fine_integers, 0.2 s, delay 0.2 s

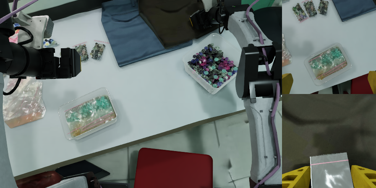R 670 -112 41, 61 47 -63, 60 -80 -1, 51. L 274 276 315, 47 -1 -88, 1 -100 2, 94. Camera -4 -2 745, 42 13 -90, 5 -99 -12
66982,-11210,4099,-24762,-8205,-11687,5060,27386,27590,31508,30326,275,7517,9440

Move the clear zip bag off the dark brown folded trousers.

65789,-11226,8529,-24829,-8171,-11593,4590,27385,27590,31512,30326,274,7518,9440
